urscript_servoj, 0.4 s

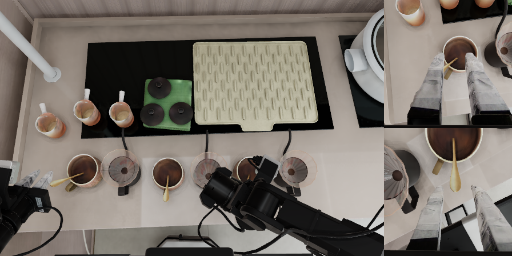R joints 58 101 -84 68 -27 87, 217 -150 139, 31 -18 -93, -49 -87 0, 34. L joints 3 58 -52 30 -7 4, 241 321 221, 73 -7 -68, -9 -100 0, 24. Camera 154 -1 853, 30 -1 -95, 0 -100 1
servoj([1.0037, 1.7560, -1.4690, 1.1911, -0.4772, 1.5121]) # right
rq_move(169) # right
servoj([0.0506, 1.0207, -0.9065, 0.5219, -0.1277, 0.0772]) # left
rq_move(195) # left

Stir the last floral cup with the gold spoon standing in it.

rq_move(167) # right
servoj([0.0672, 1.0144, -0.9093, 0.5261, -0.1374, 0.0858]) # left
rq_move(191) # left
